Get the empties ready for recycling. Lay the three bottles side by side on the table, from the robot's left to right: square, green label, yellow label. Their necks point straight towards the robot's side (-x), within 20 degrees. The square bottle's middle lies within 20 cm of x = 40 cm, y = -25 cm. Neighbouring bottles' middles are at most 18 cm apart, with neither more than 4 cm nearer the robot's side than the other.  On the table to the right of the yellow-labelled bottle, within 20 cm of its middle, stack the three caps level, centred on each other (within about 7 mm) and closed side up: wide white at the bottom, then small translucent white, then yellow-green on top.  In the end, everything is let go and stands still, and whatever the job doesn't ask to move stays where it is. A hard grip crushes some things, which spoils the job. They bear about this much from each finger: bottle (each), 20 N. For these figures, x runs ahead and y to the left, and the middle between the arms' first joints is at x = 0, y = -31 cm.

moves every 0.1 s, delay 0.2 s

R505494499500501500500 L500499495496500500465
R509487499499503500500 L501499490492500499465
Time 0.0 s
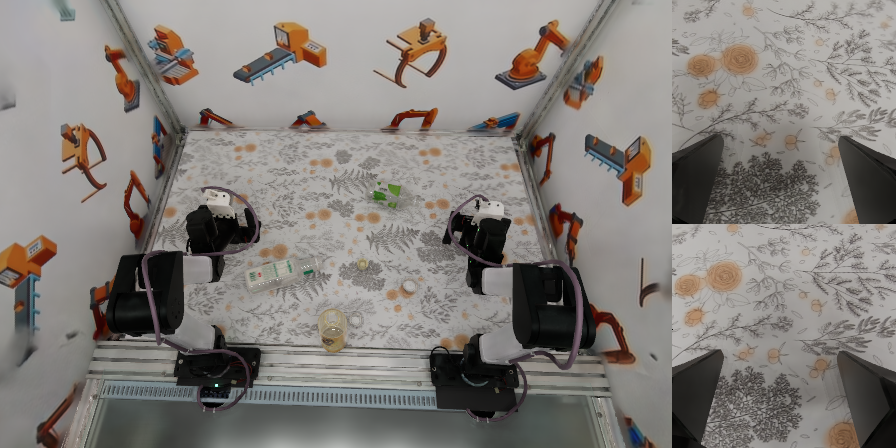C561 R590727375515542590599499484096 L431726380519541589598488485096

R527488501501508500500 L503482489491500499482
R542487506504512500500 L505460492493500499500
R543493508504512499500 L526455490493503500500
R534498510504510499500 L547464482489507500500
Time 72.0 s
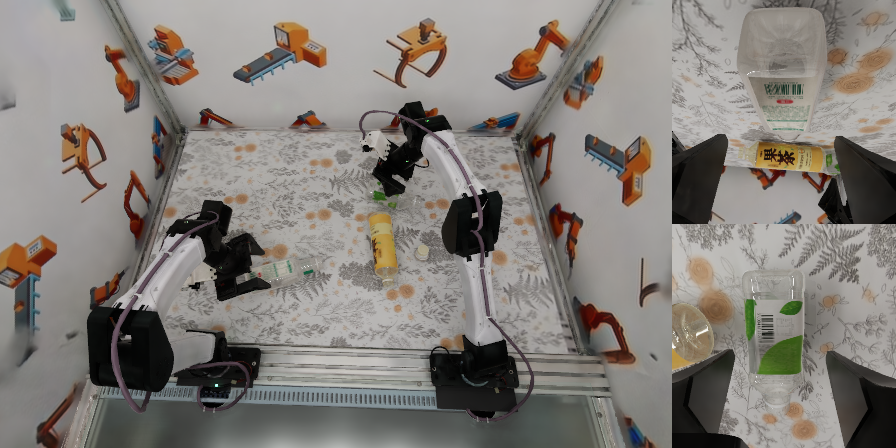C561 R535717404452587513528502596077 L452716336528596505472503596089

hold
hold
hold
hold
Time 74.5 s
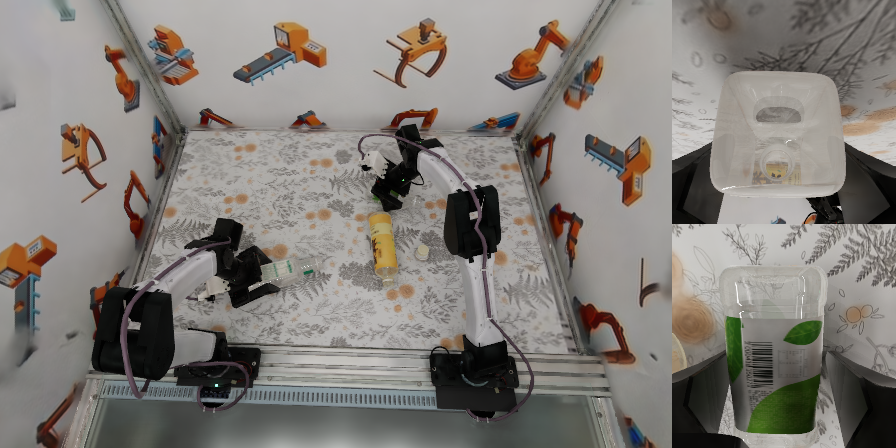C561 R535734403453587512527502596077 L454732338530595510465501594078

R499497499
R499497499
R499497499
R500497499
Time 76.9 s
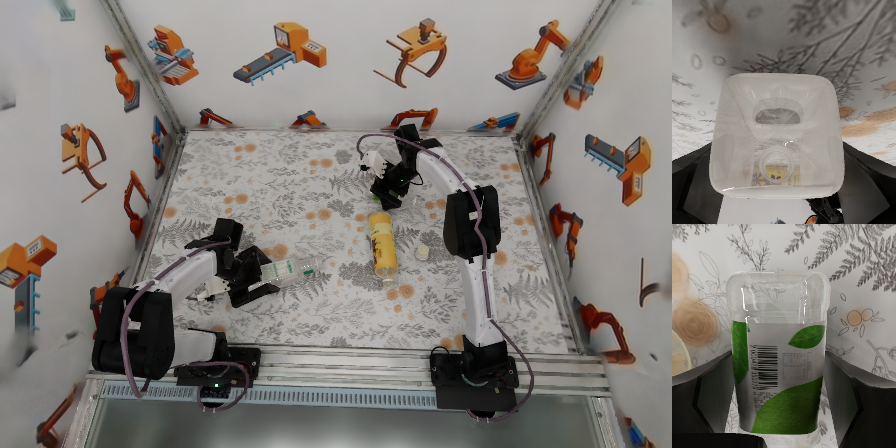C561 R534733402453587512527502596068 L454732338529595510465501594078

R499500501500500500494
R500500501500500500494
R499500501500500501494
R500500501500500501494
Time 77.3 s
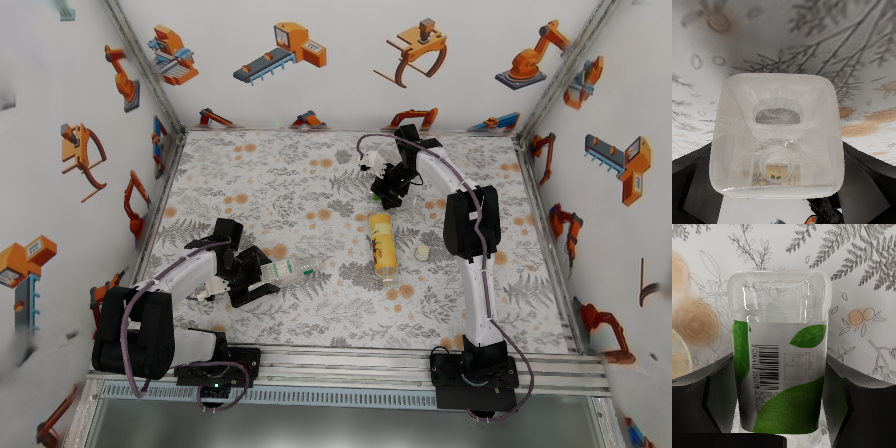C561 R534733402453587511527502596059 L454732338529595510465501594078

hold
hold
hold
hold
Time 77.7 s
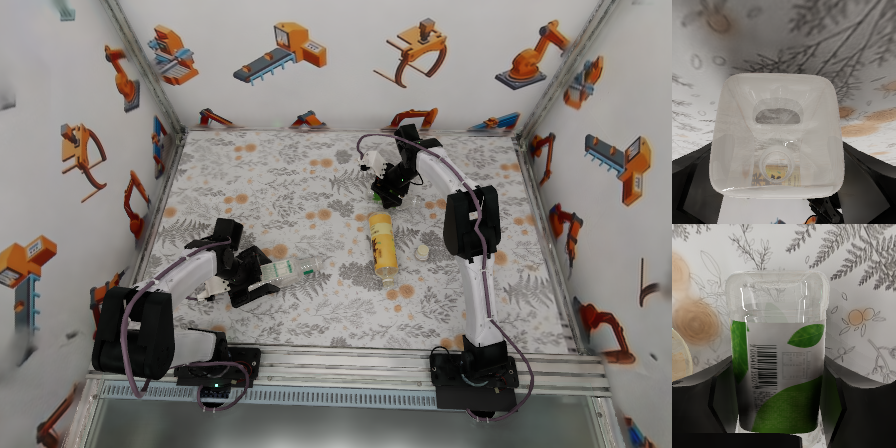C561 R534733402453587512527502596055 L454732338529595510465501594078

R500490498
R500481494
R502457494501502500500
R504434494502505501500
R497424489501519497500
R491427479498533494500
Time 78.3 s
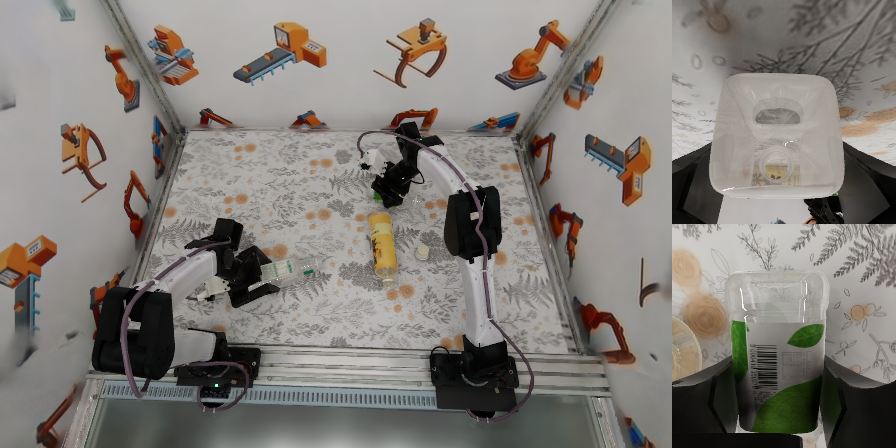C561 R534729401453587511527503596054 L454732338529595510465501594078

R483456466492546490500
R473482458489553489500
R470502455490558490500
R475511455492562490500
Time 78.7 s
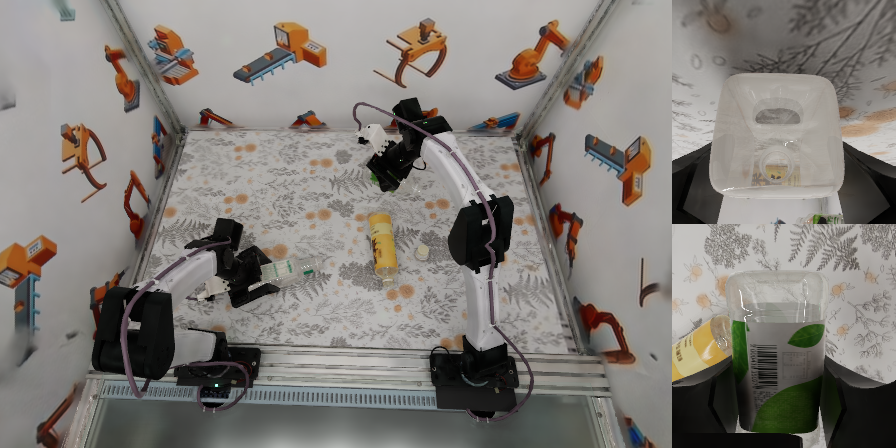C561 R529705397459588524551501586054 L454732338529595510465501594078

R479510459499564493500
R478502467507565496500
R473498470515562503500
R466495476522558508500
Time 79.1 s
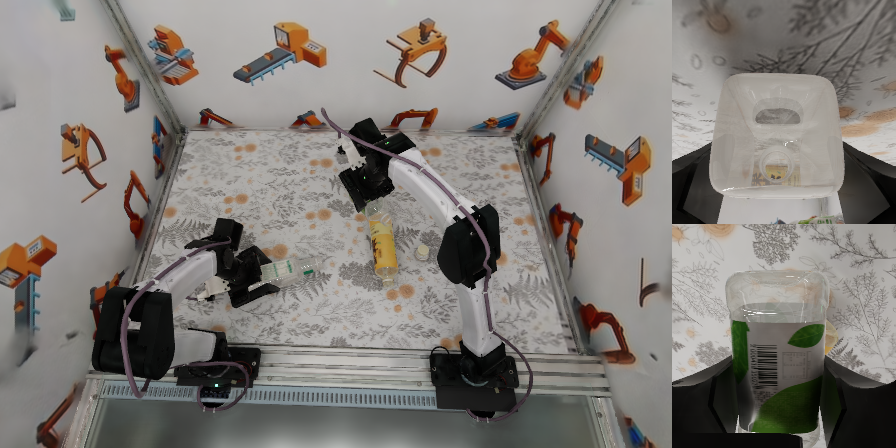C561 R516707379481594527586503551054 L454732338529595510465501594078

R471520484521544509500
R476544495519532508500
R491559505513520504500
R499559512510513501500
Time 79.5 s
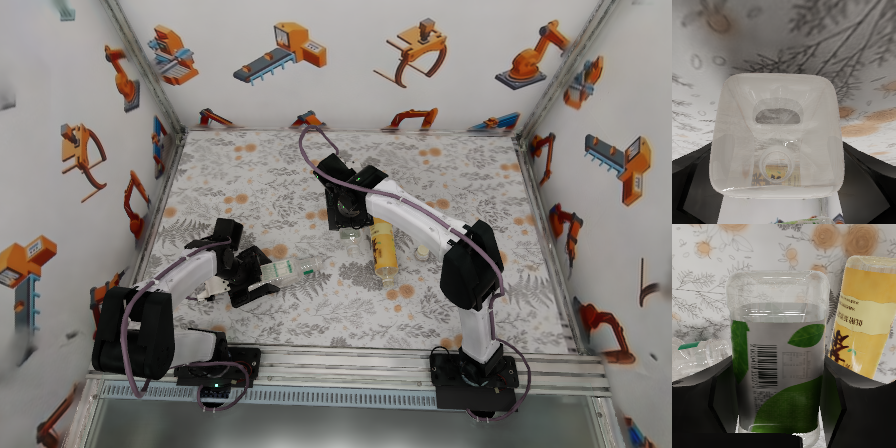C561 R504710364495591541599501511054 L454732338529595510465501594078

R500545516509508500500
R501540516508506499500
R504538513506506497500
R508538509505505495500
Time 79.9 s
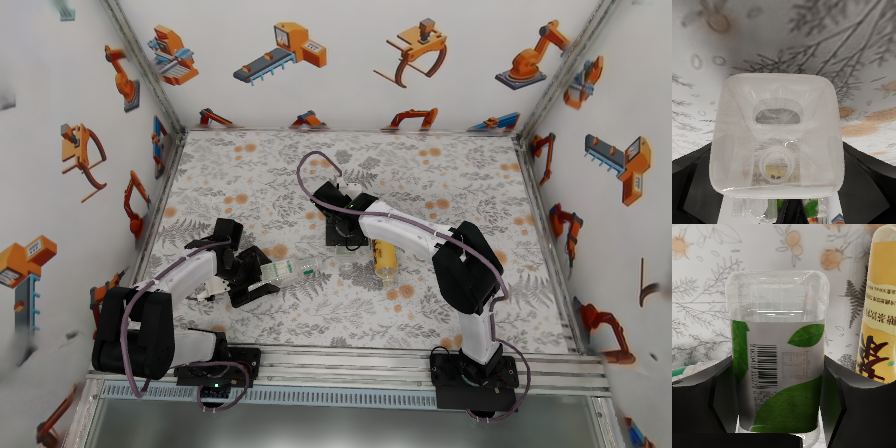C561 R503723361496590544600503503054 L454732338529595510465501594078

R508531508504505494500
R508525509504505495500
R507521509505505495500
R507520509505505495500
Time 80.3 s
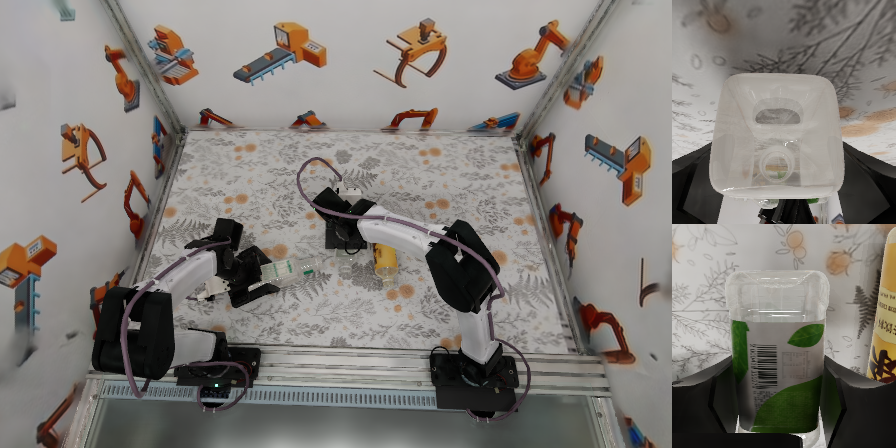C561 R503728361497589545600503502054 L454732338529595510465501594078

R508520509505505495500
R509520509504505495500
R508518506503504495500
R506511504503503496500
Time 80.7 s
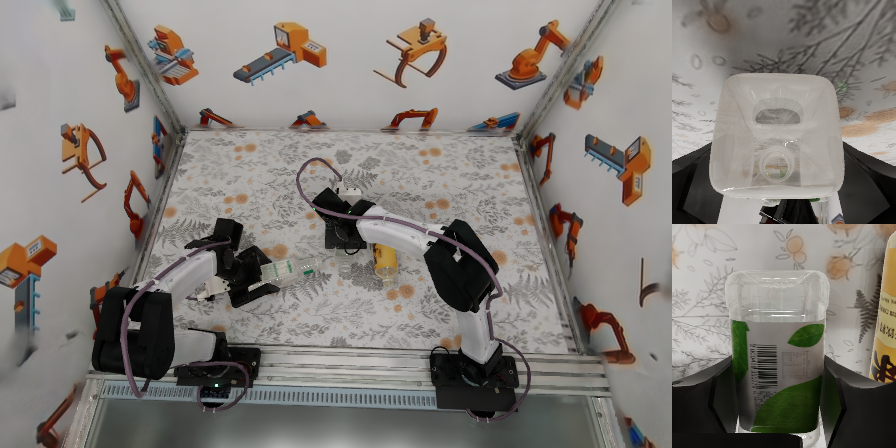C561 R503730362498589546600502501054 L454732338529595510465501594078

R503503504503502498500
R503500503
R502500501
hold
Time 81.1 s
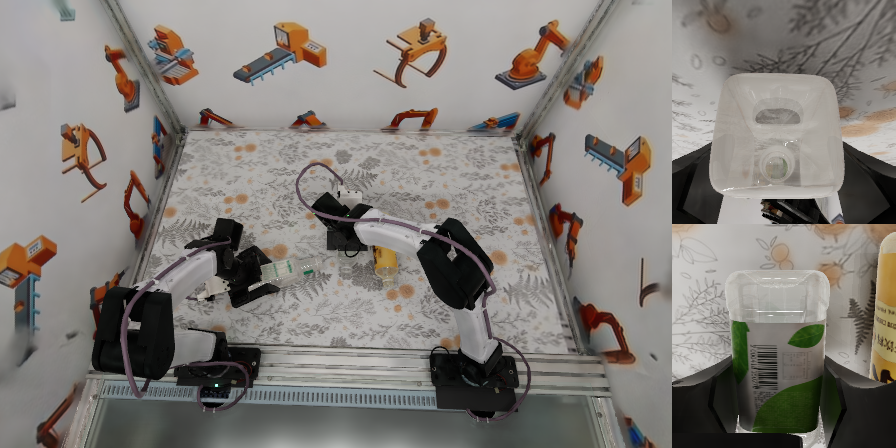C561 R505733364502587548600499498054 L454732338529595510465501594078

hold
hold
R500500498499499500521 L500499500500500500495
R500500498499499500521 L500499500500500500495
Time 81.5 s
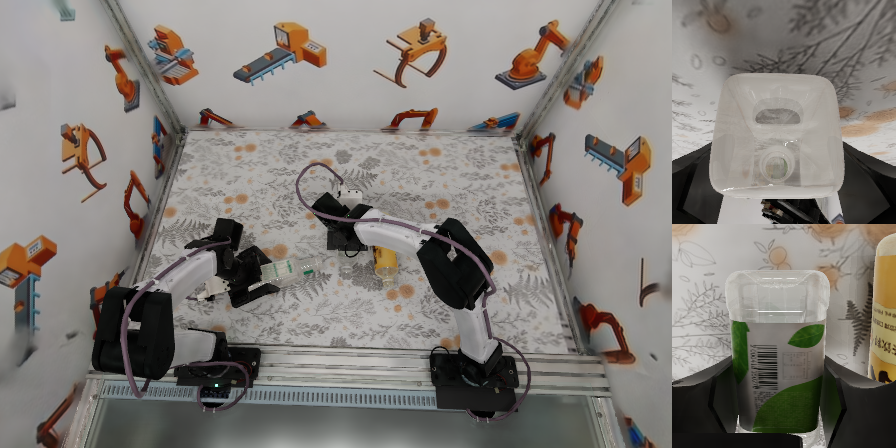C561 R505733364503587549600498497054 L454732338529595510465501593078

R500500498499499500512 L500500500500500500494
L500500500500500500494
L500500500500500500494
L500500500500500500494
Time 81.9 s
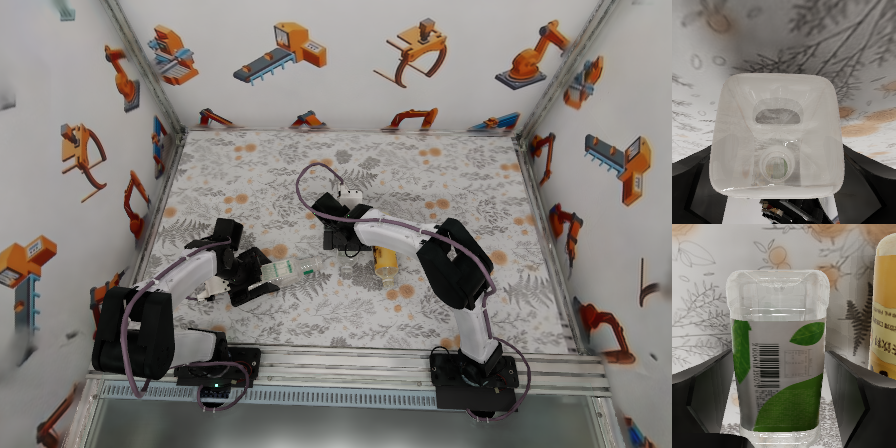C561 R505733364503587549600498497075 L454732338529595510465501593072

L500500500500500500494
L500499500500500500494
L500499500500500500494
L500500500500500500494
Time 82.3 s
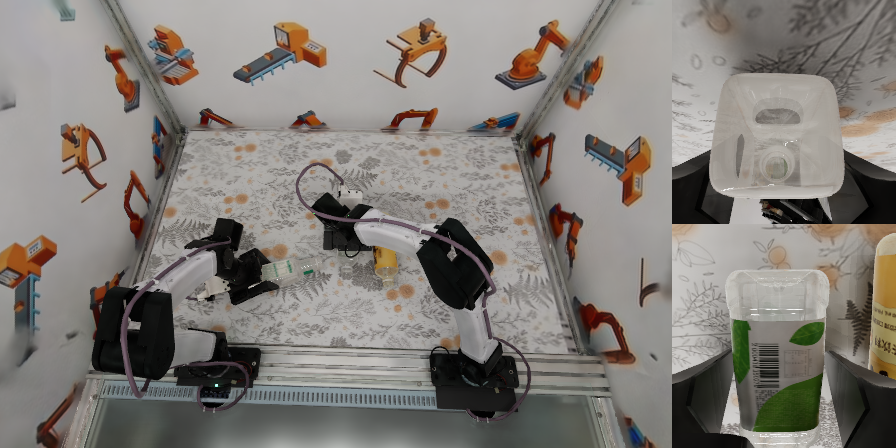C561 R505733364503587549600498497075 L454732338529595510465501593061

L500500500500500500495
hold
hold
hold
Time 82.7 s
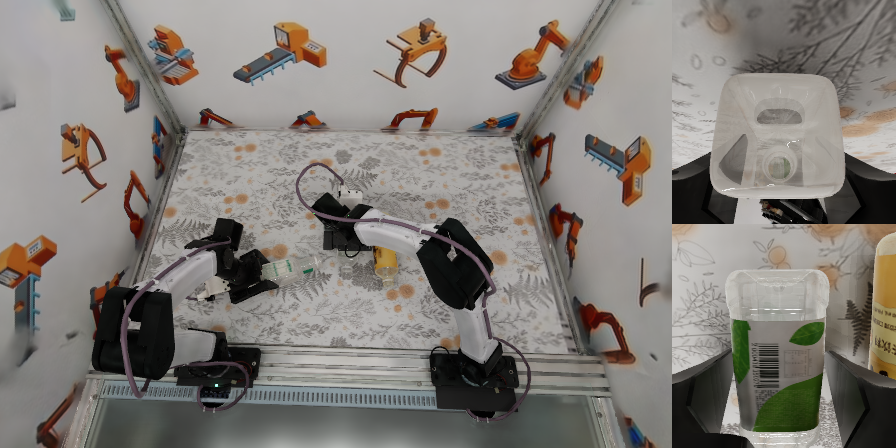C561 R505733364503587549600498497075 L454732338529595510465501593057

R504492496498500498500 L500500498499500500507
R508485492496500496500 L500500495498500500500
R509463492496500496500 L499491490497502501500
R506440495497500497500 L499481485496504501500
R507423502502502502500 L500455487500511501500
R513417505504504505500 L501431495506517500500
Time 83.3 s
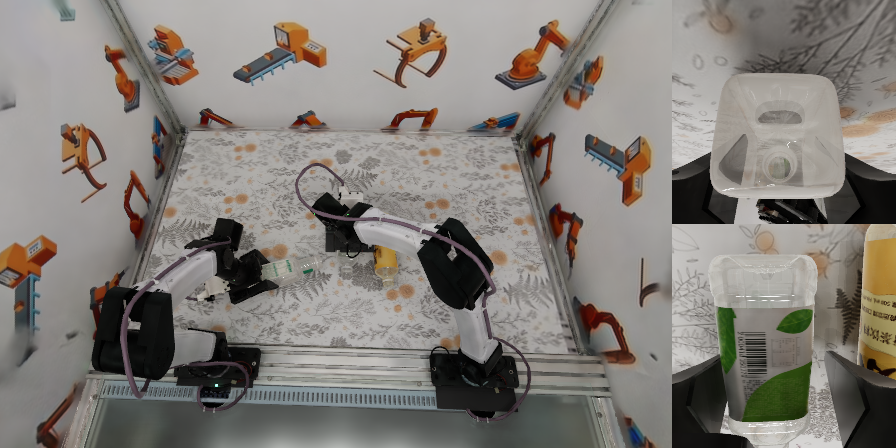C561 R507731362506589545600494498075 L454732337529595509465502594057

R527440504504507505500 L505437510511533503500
R536464506504509504500 L508456516512546507500
R536486502502508502500 L510483515507553509500
R532498497500506500500 L511497514504556510500
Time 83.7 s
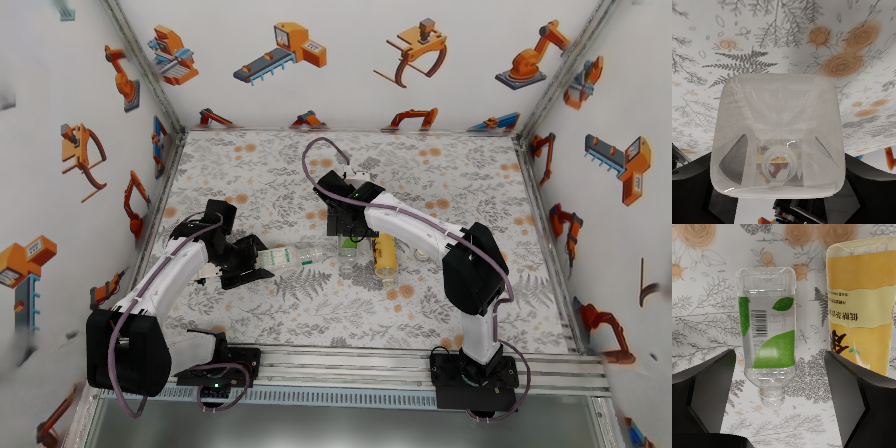C561 R510713365504588548600498494075 L455714341529595513481492598057

R517496498501504501500 L510499514504557509500
R505489501503502503500 L509496516505558508500
R499484503504501504500 L508495516504558507500
R498483503505501504500 L506496515502558507500
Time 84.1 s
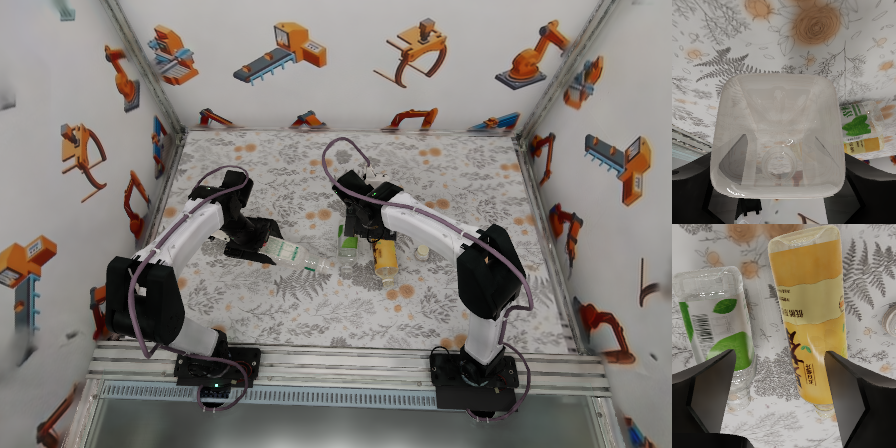C561 R520715363510589544599494489075 L460712349525597503533489594057

R497483503505501504500 L505497514500558506500
R497484503505501504500 L504498512499559506500
R498486504504501504500 L504498512498558505500
R499491504503501503500 L503497512497558504500
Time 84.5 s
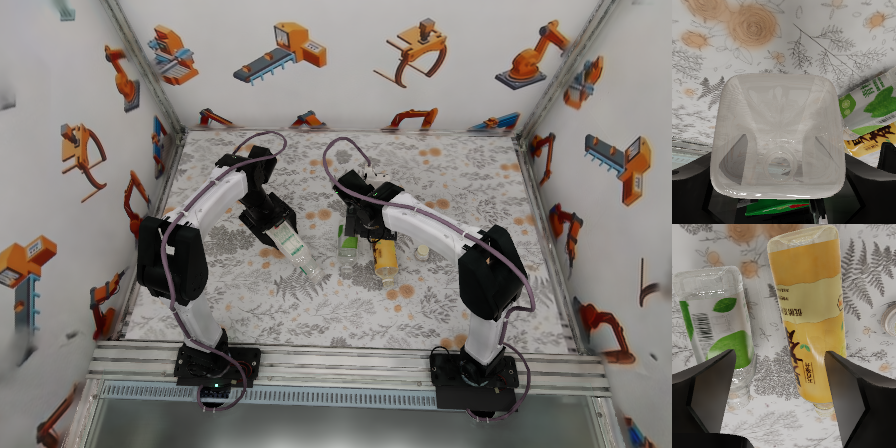C561 R520714363509589545599495488075 L465712358519598496577488563057

R499497503 L503510513493551504500
R499501502 L503524514489545505500
L500539505485530506500
L497547498483516507500
